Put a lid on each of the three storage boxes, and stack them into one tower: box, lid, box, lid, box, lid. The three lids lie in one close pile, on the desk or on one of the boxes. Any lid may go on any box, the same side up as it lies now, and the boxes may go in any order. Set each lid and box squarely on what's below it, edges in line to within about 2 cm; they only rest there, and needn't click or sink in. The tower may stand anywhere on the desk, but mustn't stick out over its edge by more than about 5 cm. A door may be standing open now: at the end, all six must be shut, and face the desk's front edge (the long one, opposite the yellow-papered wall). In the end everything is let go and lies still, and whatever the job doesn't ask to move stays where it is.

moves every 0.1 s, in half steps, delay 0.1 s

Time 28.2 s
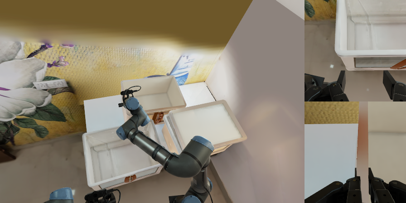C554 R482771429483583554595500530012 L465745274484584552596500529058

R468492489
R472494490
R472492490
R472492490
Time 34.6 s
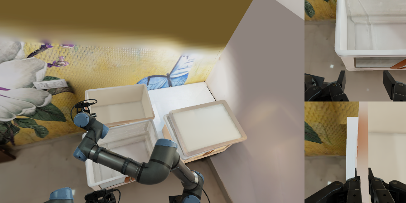C554 R418771398484582554596500529012 L465745274484584552596500529058

R494492499
R493494497
R493494497
R493492497
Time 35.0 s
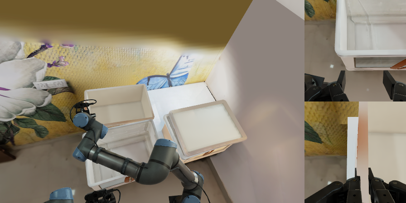C554 R417771398484582554596500529012 L465745274484584552596500529058

R496492501
R498492500
R500494500
R500494500
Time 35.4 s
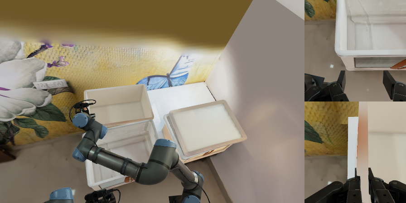C554 R417770398484582554596500529012 L465745274484584552596500529058

R500492500
R500492502
R500494500
R500496500
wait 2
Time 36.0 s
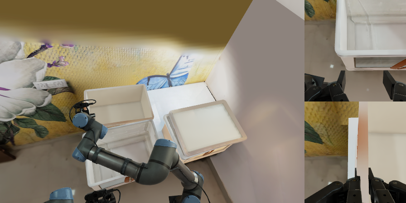C554 R417770398483582555596500529012 L465745274484584552596500529058

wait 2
R499504504
R497506507500496500490
R497512509
R499518506
R501520504
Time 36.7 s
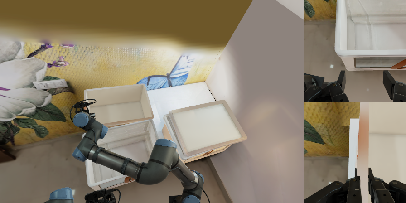C554 R416770399482582555595500531012 L465745274484584552596500529058

R500518502
R500514502498498500540
R500510502498498500540
R500508502498498500540
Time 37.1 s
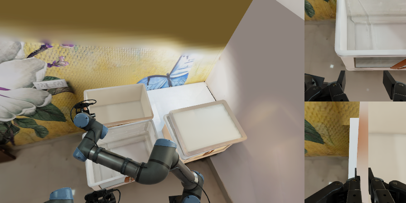C554 R416772399481582554595501532023 L465745274484584552596500529058

R502506502500500498536
R502506500500500498523
R502504500500500498511
R500506500
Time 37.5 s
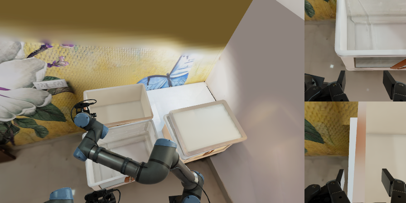C554 R416772399482582554595500532058 L465745274484584552596500529058

R500504500
hold
hold
hold
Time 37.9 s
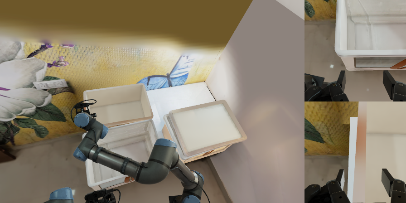C554 R416772399482582554595500532058 L465745274484584552596500529058

hold
R500472500
R500442500
R506418501 L515500506
R512416502 L532502511
R558426507498500500500 L561502527
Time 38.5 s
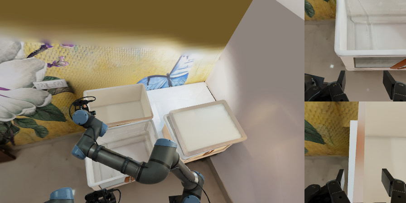C554 R417761399482582554595500532058 L467745275484584552596500529058

R599436511496498501500 L577502539502500502500
R642452514494498501500 L580500546
R648460515494498501500 L572500543502498502500
R654470514492498501500 L563500541
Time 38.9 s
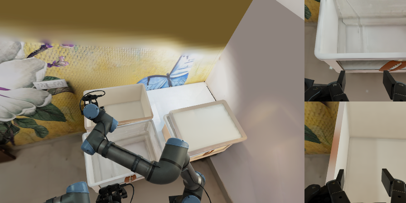C554 R438753401482584551595501533058 L480746282483583553596501529058

R656470516494498499500 L559500541
R656474514494498501500 L555498544500498500500
R656476514494498501500 L555498544
R656478512494498501500 L556498546498498502500
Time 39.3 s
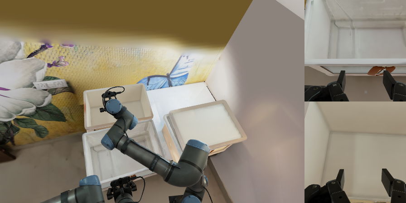C554 R469748405481586547594502534058 L492745290482583552595501531058

R658476512494498499500 L554500546
R658476512 L554498550498498502500
R658478512494498501500 L554498550
R657480510 L555498554
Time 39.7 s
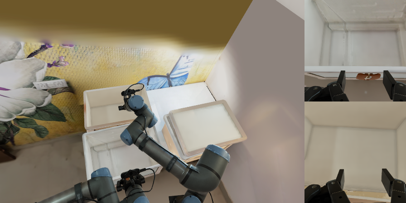C554 R498745407481588543594503535058 L502745299481583552595502532058

R657480508496498501500 L553498554498498500500
R659482506496500501500 L555498556
R659482506 L555496556
R660486503 L555498556
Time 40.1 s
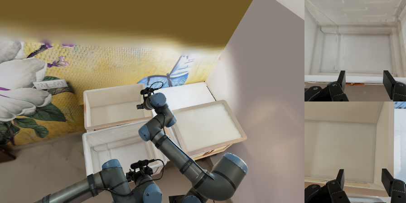C554 R526742408481589541594504535058 L511745309480584551595503532058

R658488502 L556498558
R658490502 L558498560498498500500
R658492502498500500500 L558498560
R660496499500502498500 L558498560
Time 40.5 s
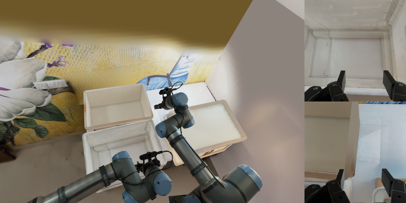C554 R551740409481589541594504535058 L520744318480584550594503533058

R660498497 L558500560
R659500495 L560498559
R658500498 L562498559
R657502496502502500500 L564500559
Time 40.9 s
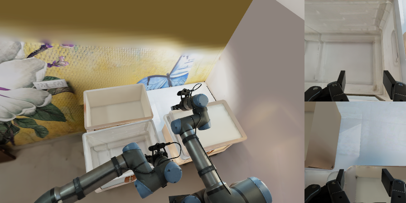C554 R584740409482589541594504534058 L532743330480584550594503533058

R657504496504504499500 L564500561
R659504493 L566502561
R659504493504502499500 L568500560
R659506493504502499500 L572502560500502500500
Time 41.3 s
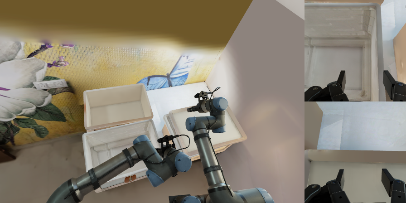C554 R609741408483589543595503532058 L543743339480584550594503533058

R657506492506502499500 L572502560
R657504494506502499500 L572506558502502498500
R657504492506502499500 L572506558
R659506493 L572508558502502500500
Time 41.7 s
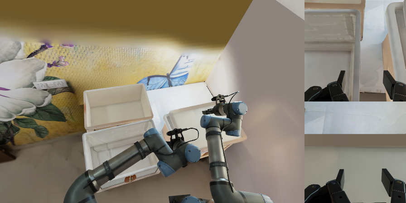C554 R637742406484587546595501531058 L556743350481584551595502532058

R658508489504504499500 L572506558502502500500
R657506492506504499500 L567510556504504499500
R652506490506504499500 L567510554
R639504493506502499500 L558512550504504499500
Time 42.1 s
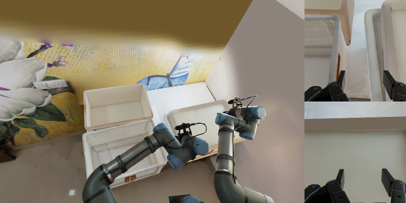C554 R669744405486586549596499529058 L570744361483583553595500530058

R626506492 L553512544
R604506492504502499500 L542512534504504499500
R592504494 L537510531
R552502496 L519508517
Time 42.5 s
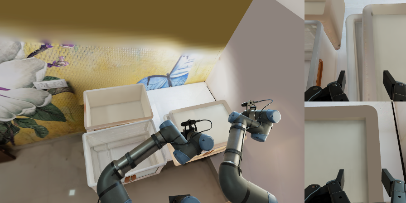C554 R687745403486585551596499528058 L578746367484582555596499528058

R524500500 L509504509
L498504502
hold
hold
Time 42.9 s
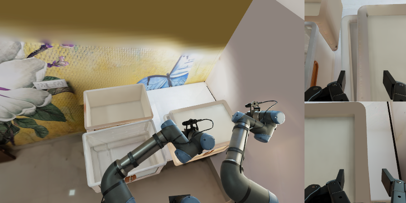C554 R689745403486585551596499528058 L578746367484582555596499528058

hold
hold
R500522500502500502500 L500522510
R500546500 L499546518
R502556500 L497552521
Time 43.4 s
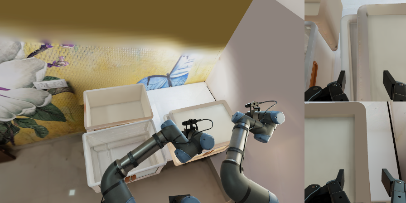C554 R689748403486584552596499528058 L578750369484582555596500528058

R502544500 L497538517502502500500
R502524500 L497518509
R502512500 L498508502
R502504500500500500486 L500498500500500498486
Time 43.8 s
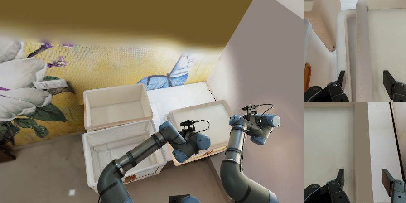C554 R689753403486584552596499528058 L578755371485581556596499527058

R502504500500500500486 L500500500500500500486
R500502500500500500460 L500498500500500500460
R500502498500502500460 L500496498500500500460
R500500498500502500460 L502502498500500500460
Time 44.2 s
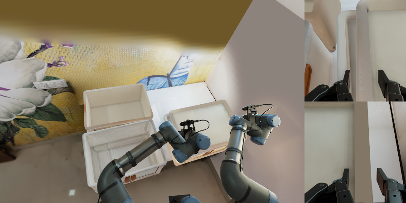C554 R689754403486584552596499528028 L577755371485581556596499528030

R500498500500500500472 L502502498500500500471
R500498500500500500475 L502500498500500500475
R500498500500500500475 L500500500500500500475
R500500500500500500475 L500500500500500500475
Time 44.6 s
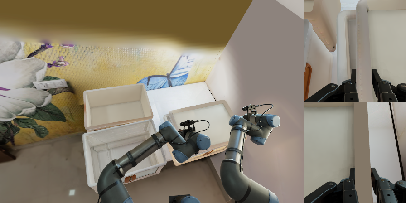C554 R689754403486584552596499527026 L578755371485581556596499528025

hold
hold
hold
hold
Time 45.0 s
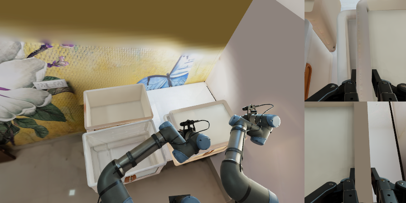C554 R689754403486584552596499528026 L578755371485581556596499528025

R498480500 L498482500
R496462501 L496462503
R467452509 L467452511
R438456518 L438456520
R399474530500500502490 L399470530
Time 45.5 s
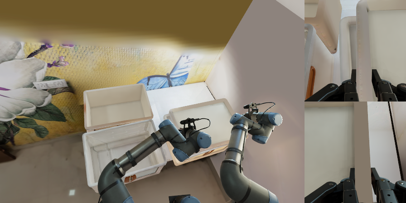C554 R685747405486584552596499528026 L573749372484582556596500528025

R386488532 L386476534
R374502536 L372490538498500500490
R374502534 L374494538
R374504534500502500490 L372496538
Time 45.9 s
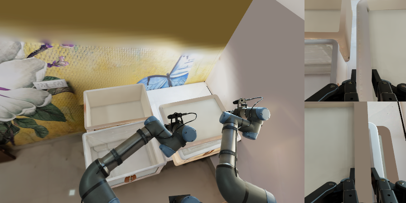C554 R661746411485584552596500527026 L549747380484582555596500527025

R373502532 L372496536
R371500532 L372494536500502498490
R371498532 L374492536
R371496532498500500490 L374490534
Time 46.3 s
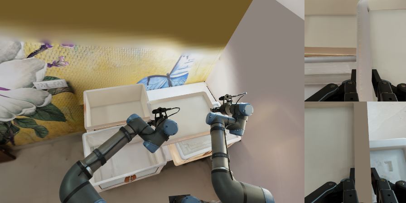C554 R638746417486584552596500526026 L526748386485582554596500527025

R373494530 L373490532
R371494528 L373490532
R371492528 L373490532
R371494528500502498490 L373492532500502498490
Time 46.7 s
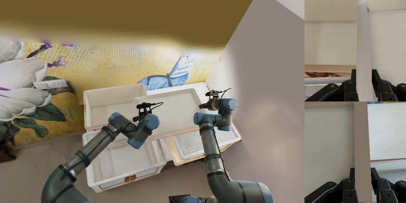C554 R618746422486585551596500526026 L506747391485582554596500527025

R371494526 L373492530
R371492526 L373492530
R372494524 L373494528
R370498524 L373498528
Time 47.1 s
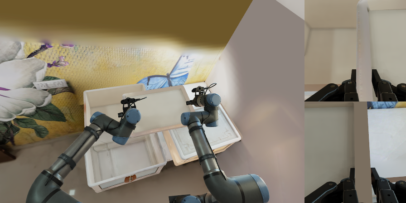C554 R596745427487585551597499525026 L483746397486583554597500526025

R372500522500500498490 L373500528500502498490
R370500522 L373500528
R372500522500502498490 L373502528500504498490
R372504522 L372504526
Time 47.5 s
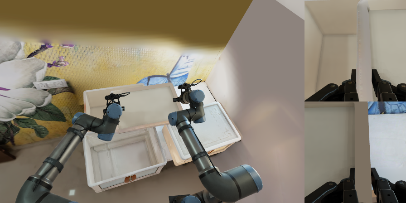C554 R573745431489585551597498525026 L460747402487583554597499525025

R372504520 L372508526502502498490
R372508522500502498490 L372512526
R372510522 L373514528501502496490
R376520525 L377518529
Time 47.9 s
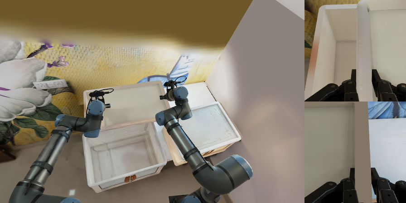C554 R550746435490586551597497523026 L437750407489583554597498524025

R379528527 L381522529
R395540529502500502490 L399526526503500504490
R408546531503500504490 L411530524
R432548529503498506490 L438530520503498506490
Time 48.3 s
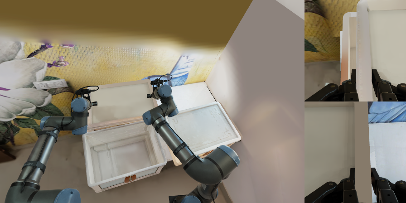C554 R531752439489585552597498523026 L418754412488582555597498523025

R444546529503496506490 L450528518501496504490
R470528517 L475518510
R485512506 L488508504
hold
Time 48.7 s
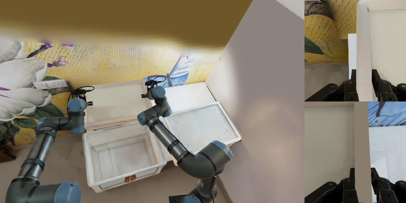C554 R525758443487584552597500525026 L412758414486582555597500525025

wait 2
R498508498 L500506500
R498514498498500500490 L500512500
R498518498 L500516500
R498516498 L500514500
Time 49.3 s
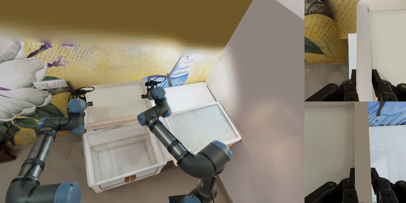C554 R524760443487585552597500525026 L411759414486582555597500525025

R498510500498500500533 L502508500498502500533
R498504500498500500533 L502502500498502500533
R498500500498500500533 L502500500498502500533
R502500502500502500524 L500500500500500500525
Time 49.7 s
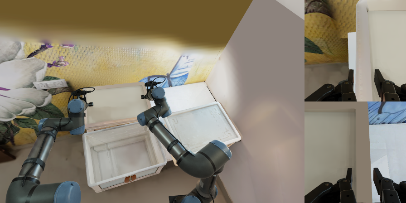C554 R524761443486585551597501525052 L412760414486582555597500524051

R502500502500502500512 L498500500500500500514
hold
hold
hold
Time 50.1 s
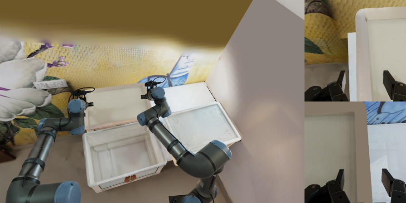C554 R524760443487585551597501524058 L412760414486583555597500524059

R500474500 L500472498
R500446500 L500444498
R508430470 L507428469
R515432439 L516434437500498500500
R524464395502500498500 L527466390498496500500
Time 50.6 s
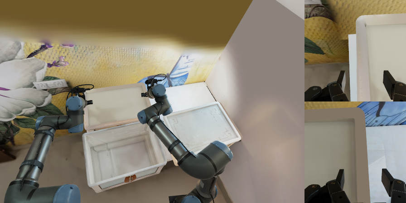C554 R525751438487585551597500524058 L413751409486583555597500524059

R529490376 L534492369
R531512362 L538514354498496500500
R531510364 L538512354498496500500
R531512364500498500500 L538514354498494500500
